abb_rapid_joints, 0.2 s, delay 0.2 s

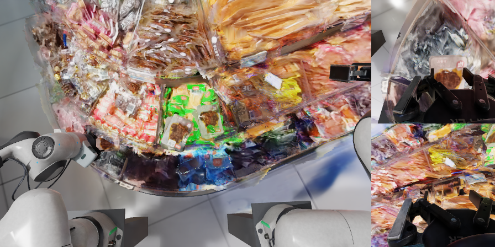R joints -3 -64 -9 -159 -5 126 -7, 349 -370 1295, 50 0 -87, 1 100 1, 88. L joints -79 -82 140 -140 130 146 43, 346 347 717, 25 -22 -94, 97 -1 26, 65. Camera 78 9 1852, 28 -1 -96, -4 -100 0
T_ROB_R: MoveAbsJ [-2.7,-63.9,-9.1,-159.1,-4.5,126.0,-6.5], vmax, fine, tool0;
T_ROB_R: g_MoveTo 88.0;
T_ROB_L: MoveAbsJ [-78.7,-81.8,140.0,-139.8,129.9,146.5,42.7], vmax, fine, tool0;
T_ROB_L: g_MoveTo 65.5;

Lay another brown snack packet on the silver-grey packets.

T_ROB_L: MoveAbsJ [-78.5,-82.1,140.0,-139.6,129.7,146.6,42.7], vmax, fine, tool0;
T_ROB_L: g_MoveTo 78.2;
